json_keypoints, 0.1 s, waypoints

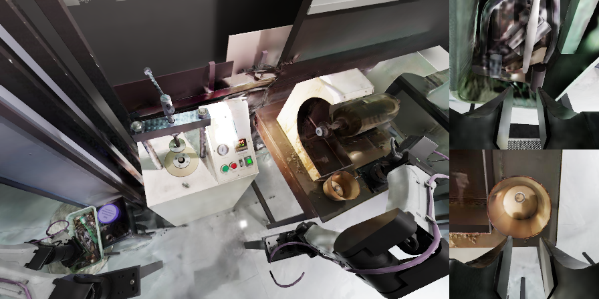R 145 -576 141, 9 -53 -85, -98 -18 0, 34. L 120 537 -319, 8 -7 -99, 57 -82 10, 28. Camera 52 -1 732, 43 -17 -89, -20 -98 10
{"right": {"points": [134.0, -512.9, 242.8, 171.4, -571.2, 141.2, 118.7, -580.7, 141.3]}, "left": {"points": [110.1, 544.4, -199.6, 133.5, 517.1, -316.5, 106.3, 556.1, -321.3]}}

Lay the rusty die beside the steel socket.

{"right": {"points": [133.9, -513.2, 243.8, 170.8, -570.4, 141.4, 118.3, -579.9, 141.7]}, "left": {"points": [106.4, 529.8, -212.3, 129.6, 496.7, -327.8, 102.7, 535.2, -334.5]}}
